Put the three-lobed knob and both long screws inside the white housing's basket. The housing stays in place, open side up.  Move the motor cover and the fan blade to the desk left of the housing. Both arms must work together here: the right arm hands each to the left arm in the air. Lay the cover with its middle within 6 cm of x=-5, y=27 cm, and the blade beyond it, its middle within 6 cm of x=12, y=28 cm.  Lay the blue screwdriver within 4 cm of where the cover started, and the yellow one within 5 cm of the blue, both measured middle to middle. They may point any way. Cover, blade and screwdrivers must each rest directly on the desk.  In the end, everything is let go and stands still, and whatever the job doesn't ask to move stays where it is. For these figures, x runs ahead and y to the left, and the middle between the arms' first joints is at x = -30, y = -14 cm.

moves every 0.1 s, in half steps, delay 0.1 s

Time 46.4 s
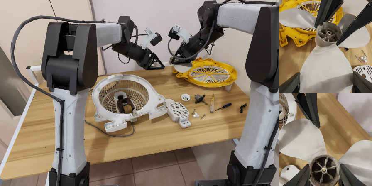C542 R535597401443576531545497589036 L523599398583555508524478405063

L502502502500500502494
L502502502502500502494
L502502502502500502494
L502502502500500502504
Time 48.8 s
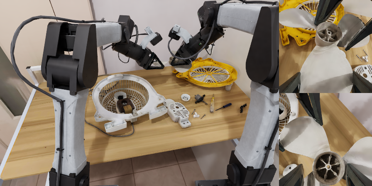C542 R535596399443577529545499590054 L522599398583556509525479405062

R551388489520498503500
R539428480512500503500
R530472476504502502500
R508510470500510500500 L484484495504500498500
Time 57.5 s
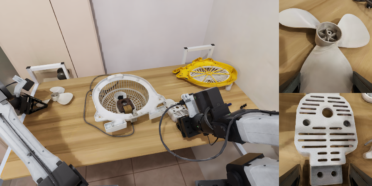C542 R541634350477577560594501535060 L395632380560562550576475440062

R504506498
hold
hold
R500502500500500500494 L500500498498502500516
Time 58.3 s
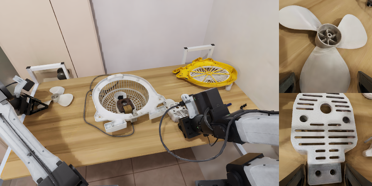C542 R541635350478577559594500535044 L395632380560563549576475439077

R500502500500500500488
R500502500500500500488
R500502500498500500488
R500502500498500500494
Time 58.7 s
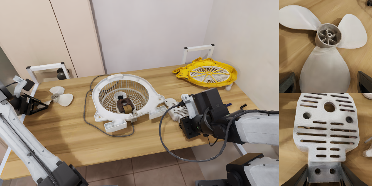C542 R541635350478577560594500535039 L395632380560563549576475439077

R500500500498500500494
R500500500500500500494
R500500500500500500504
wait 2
R498470508504500502500 L494466498502502506500
R493442514510500505500 L486434495501502512500
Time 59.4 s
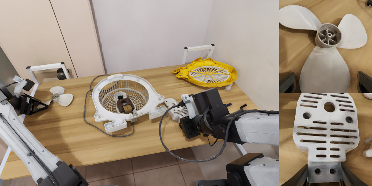C542 R541635350478577559594500535039 L395632379560563549576475440077

R493402514510500505500 L483400487503502514500
R493366520514500507500 L475372482507502516500
R492340526517498509500 L485360485513504517500
R496336526515494509500 L497364490519506515500
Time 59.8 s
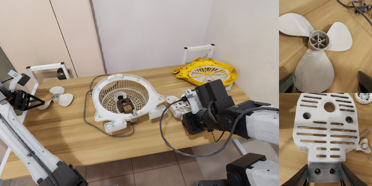C542 R542622348479579558594500535039 L395619376561564547575471441077

R500368530510482505500 L558402502519520513500
R500398534506472502500 L609434513519532511500
R500432536504456502500 L654448511519542509500
R498448538506444502500 L674452513520546507500
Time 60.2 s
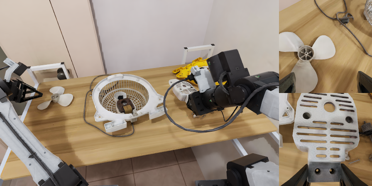C542 R545607352476579556592500540039 L408610376564564542569476431077

R496452540512436505500 L670446504518544505500
R492452540514430505500 L664444500516538503500
R491450542516430507500 L664444500516538503500
R491450544520430507500 L666446498516538503500
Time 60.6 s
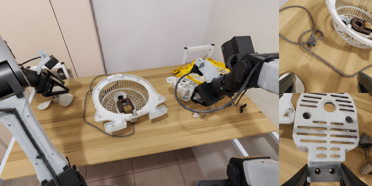C542 R548605358462581545579503561039 L436604376572563529550481416077

R495450546522430507500 L667448496516538501509
R497450546522432507500 L667448494514538501509
R501450548524432507500 L664440498516536501514
R503452550526434508500 L662430504518536501510
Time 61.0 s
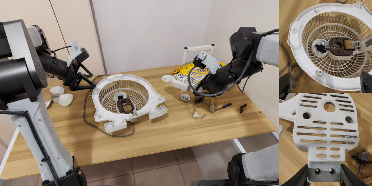C542 R550603363448580531558506582039 L464599377576564515528489405091

R505454552526436508500 L658452504510534503505
R507456553526438508500 L654474507506534506500
R507460549526446508500 L656470506506534504500
R507466543526452508500 L656468506506534504500
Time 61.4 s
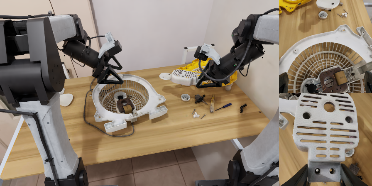C542 R552600369440578516532505595039 L491593377577564501506495400095

R504470532524466505500 L654470499504534506500
R502472526520476505500 L651470493502534506500
R493480516514482503500 L631474494502528506500
R485486511510486499500 L610478497502524506500
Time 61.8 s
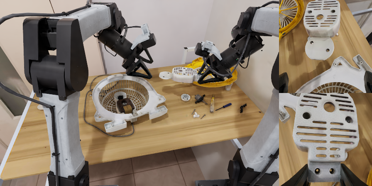C542 R553598372438578512518500598039 L514589377575565488487497401095

R488498507504492500500 L570486502504514506500
R490506507500498502500 L542492503504508504500
R496504506 L520492499504506500500
R494502504 L516486497504508494500
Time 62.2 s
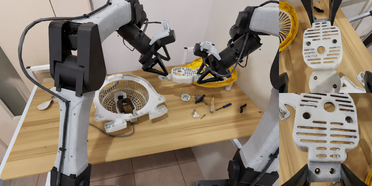C542 R552599372439578511515498599039 L526587377573566482478498402095

R494502502 L502498506502504494500
R494502502 L489510517502500494500
R494502502 L491508515
R494502502 L491508509
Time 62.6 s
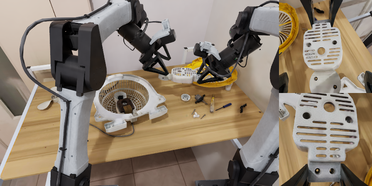C542 R552599372439579511515498599039 L526587378573566483479498402095

R494502502 L496508504
R494500502 L500508502
R494498502 L500508502
R494496502 L500506502
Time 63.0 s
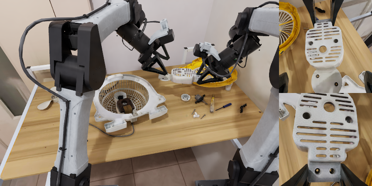C542 R552600372438578510515499599039 L526587378574566483479499402095

R494496500 L500506502
R496498500 L500508502
R496498500 L500506502
R496498500 L498506502
R496498500 L500506502
R496498500 L500506502
L500506502
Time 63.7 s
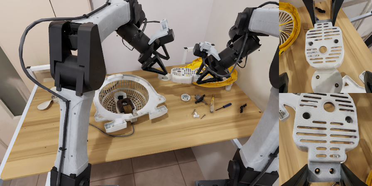C542 R552599372438578510515499599039 L526587378574566483479499402095

L500506502
L500506502
L498506502
L498504502
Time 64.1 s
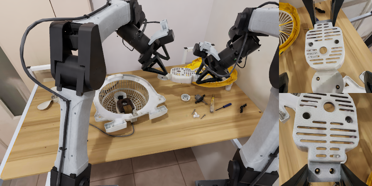C542 R551599372437577510515500599039 L526588378574565482478499402095

hold
hold
hold
L511492491502500498500
R502500500 L523480481504500496500
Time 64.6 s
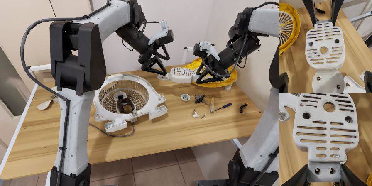C542 R551599372437577510515500599039 L526588378574565483478499403095

L533490480504500500500
L539494478506498500500
L548498475506498502500
L546502473
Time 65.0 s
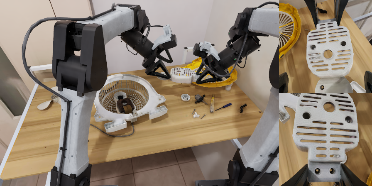C542 R551599372437577510515500599039 L530592379575564483477501403095

L544512477500496504500
L539524480498496506500
L531514482498496506500
L527506484498496506500
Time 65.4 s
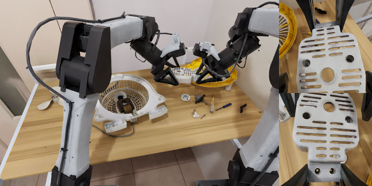C542 R551599372437577510515500599039 L537598377575564483477501403095

L523498485498498504500
L521492485498498500500
L506492496498496500500
L494490504498494502500
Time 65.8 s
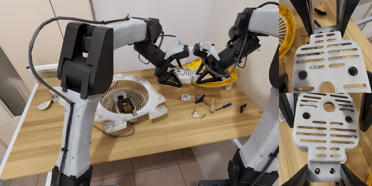C542 R551599372437577510515500599039 L539600376575564483478499402095

L494488504502496500500
L498488500504498500500
L498488500504498500494
L498486500504498500494
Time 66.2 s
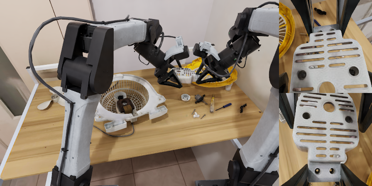C542 R551599372437577510515500599039 L539600376575564483478499402093

L498484500504498500488
L498484500504498500488
L498484500504498500488
L498484500504498500488
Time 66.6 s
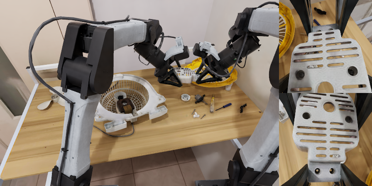C542 R552599373437577511515499599039 L539600376575564482478499402078

L498482502504498500488
L498484504504498500488
L498484504504498500494
L498484504504498500494
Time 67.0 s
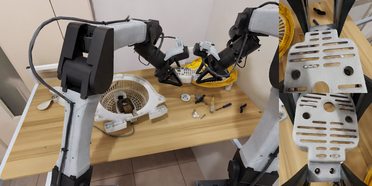C542 R552599373437577512516498599039 L539601375575563482478499402072

L498484504504498500494
L498484504504498500504
L498484504
L498484504
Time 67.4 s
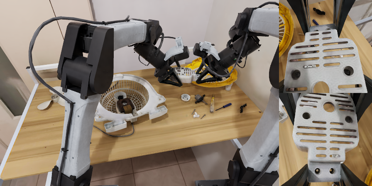C542 R552599373437577511516499599039 L539601375575563482478498402072

L498484504506498500500
L500484506506498500500
L500484506506498500500
L498484506506498500500
L500484506506498500500
L500484506506498500500
L500484506506498500500
L500484506506498500500
L500484506506498500500
R502500500500500498524 L500484506506498500500
R502500500500500498524 L500486506
R504502504502500496513 L502488504
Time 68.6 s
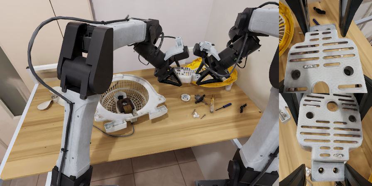C542 R551599372437577509515500599055 L539600376575565483479499402072

R504500508 L502494500
R503500510
R501500510 L504500496
R521484511506504498500 L504500496
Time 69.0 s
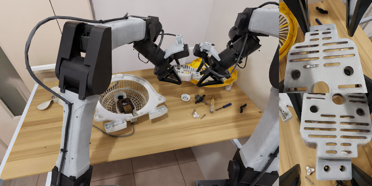C542 R552599371437577509515501599061 L539599376574565485479501402072

R541468513510504499500 L504500496
R560452510510504497500 L484486495500492498500
R572446508512504497500 L464476496504482502500
R564460506510518495500 L417484485500464502500
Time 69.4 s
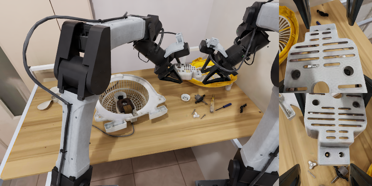C542 R557594370437577509516502599061 L538596376576564488481504402072

R554476509508532493500 L381504473494452502500
R542498509496556494500 L354524461484440501500
R534510502484576495500 L344536456480436501500
R532520498474594498500 L343540452478434499500
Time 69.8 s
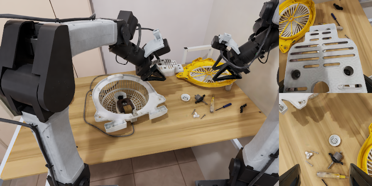C542 R565594371442579522535500594061 L515592373576563516513510401072

R534526498466604502500 L343538454478432497500
R526530498464608504500 L347542449476434497500
R518532499464608504500 L347546443474434496500
R524532497464610504494 L349546445476436495500
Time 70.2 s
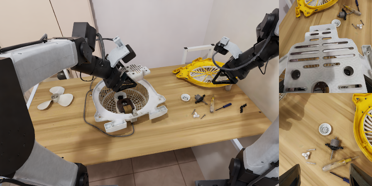C542 R569600371457583534574512566061 L487593367566563542550506414072

R528532500466612504494 L353544449478438495500
R538532500468616502488 L361538453485444491500
R542532501468618502488 L367532452491450489500
R544544503466618500488 L369540454491450489500
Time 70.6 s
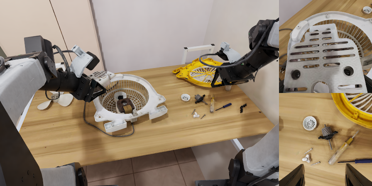C542 R572606370471589535595520525049 L462594361548564560577502437072

R546556505464618498488 L372546456493452490500
R546550507464618496489 L360592461489446489500
R548540507466618494494 L350632463485442487500
R548528509471618490500 L358656461483444483500
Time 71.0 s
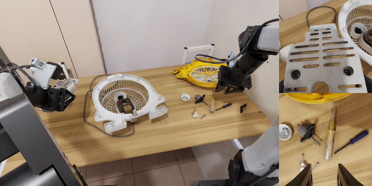C542 R577616368489597520591518463031 L429601356518563575597503474072

R551518521479618487500 L375662454483446479500
R549516523483608485500 L411636456487456481500
R543518521485598485500 L440616460487464479500
R535508522493576486500 L480584473489480479500
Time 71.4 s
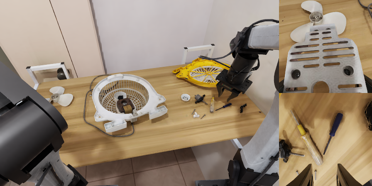C542 R582621368499600506566505425031 L408618351498565576600502500072

R528500526501556486500 L501564480491490479500
R520492525507536486500 L523544489495498480500
R516490525509522489500 L530534494501504480500
R513498521509514491500 L532532496501508484500
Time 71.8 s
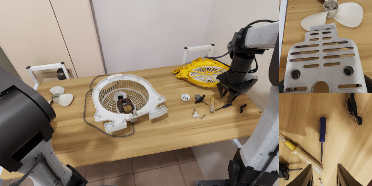C542 R584623367503600500546498411031 L404622350495566575600499508072

R511508519509510491500 L532534496499510488500
R511508517507508490500 L532534494499510488500
R509508513504506492500 L530534494499510488500
R507508508502506492500 L530536494499508488500
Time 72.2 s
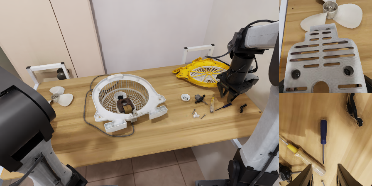C542 R585623368504600501543499410031 L404622350495565576600499507072

R507506508504506492500 L530536494497508488500
R507504508504506492500 L530536494497508486500
R507504508504506492500 L530536494497508486500
R509504509504506492500 L530534494497508486500
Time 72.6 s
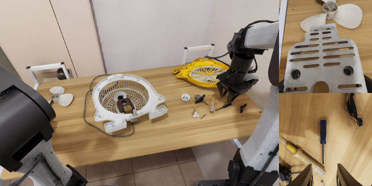C542 R584623368504600501543499410031 L404622350495565576600500507072

R509504509504506492500 L530534494497508488500
R507504508504506492500 L530534494497508488500
R509504509504506492500 L530534494497508488500
R509504509504506492500 L530534494497508486500
R509504509504506492500 L530534494497508486500
R507504508504506492500 L528528494499506488500
R509504509504506492500 L526524496499506490500
R506502506502504494500 L524524495499506490500
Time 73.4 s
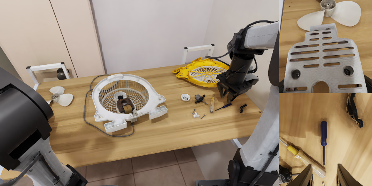C542 R585624369505600501542499409031 L405624350497565576600498506072

R506502506502504494500 L522520495498506492500
R506502506502502494500 L522520495498506492500
R506502506502502494500 L522520497499504490500
R504502506502502494500 L522520497499504490500
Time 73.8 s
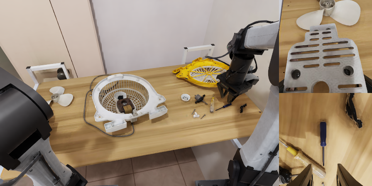C542 R585624369505600501542499409031 L405624350497566575600498505072

R504502506502502496500 L522520497499504490500
R504502506 L522520497499504490500
R506502506502504496500 L522520497499504490500
R504502506502504496500 L522520495499504490500
R504502506502504496500 L518518497498504492500
R504502506502502496500 L514512499500504494500
R506502506 L510508501
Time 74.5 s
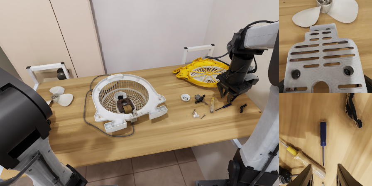C542 R585624369505600501542499409031 L407625349499566575600496505072

R506502506 L510508499
R504502506 L508508498
R504502506 L508508498
R506502506 L508508498
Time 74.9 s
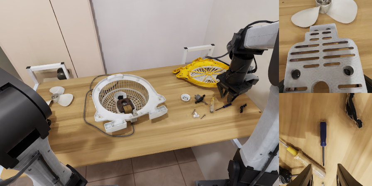C542 R585624369505600501542499409031 L407625349500566575600495505072

R506502506 L508508498
R504502506 L508508498
R504502506 L508508498
R504502506 L508508498
R504502506 L506506498
R506502506 L504504500
R504502506
R504502502
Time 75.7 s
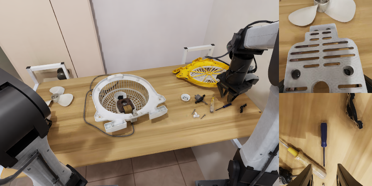C542 R585624369506600502542499409031 L408626349501566575600494504072

R502502502
R502502502
R514498507502502504500 L502498506492502502506
R523494511501502512500 L501494512486504503500
R529510524503502516500 L493504514482502507500
R533520542509500517500 L479508515483500511500
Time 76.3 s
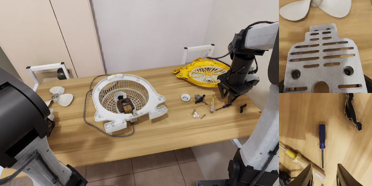C542 R587625369504600500541498409031 L410628349505569572600491502072

R517540523505498514500 L482528505485498509500
R504552506501498512500 L488538499492498507500
R492544498498498504500 L480532495496494508500
R485540491494498498500 L481528483494490504500
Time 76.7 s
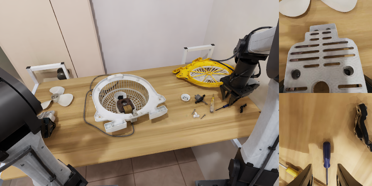C542 R589632372498600501540501409031 L409632350503572569600493502072

R492526498 L487514489498492502500
R496516500 L490502497502496500500
R502510500500502498495 L494498500502498500526
R502508498500502498495 L494498500502498500526
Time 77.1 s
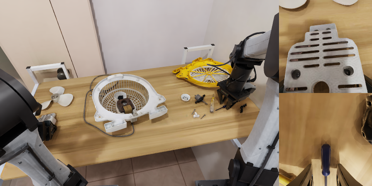C542 R588636371499600499542500409030 L409634349503572569600493503078

R502506498500502498492 L492498498500498500514
R502504498498502498492 L492500498
R502504500500502500492 L492500498
R502502500500502500492 L492500498
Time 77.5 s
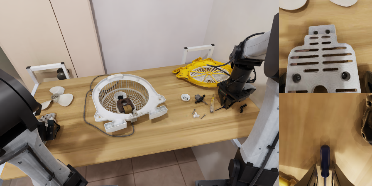C542 R588636371499600499542499409019 L409634349503572570600493503097

R502502500500502500493 L492500498
R500502500500502500494 L492500498
R500502500500502500495 L492500498
R502502500500502500495 L492500498
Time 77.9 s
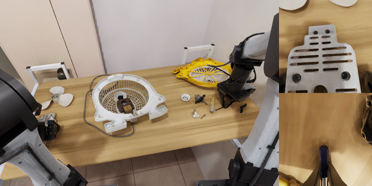C542 R588636371499600499542499409010 L409634349503572570600493503097

R502502500500502500495 L492500498
R502502500500502500495 L494500500
R500502500500502500506 L494500500
L494500500
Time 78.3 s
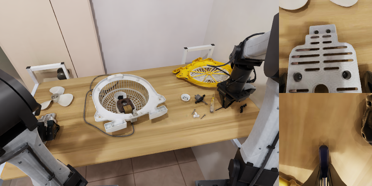C542 R588636371499600499542499409010 L409634349503571570600493503097

L494500500
L494500500
L494500500
L494500500
L494500500
